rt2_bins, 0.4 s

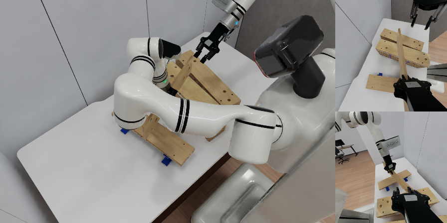R 366 -23 338, 5 76 -65, 97 -21 -16, 35. L 360 150 261, 11 -29 -95, -94 -34 0, 8. Camera -90 553 1032, 42 -38 -82, -67 -74 0

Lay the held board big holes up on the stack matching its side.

0 129 157 97 110 104 164 101 134 87 140 128 128 65 255
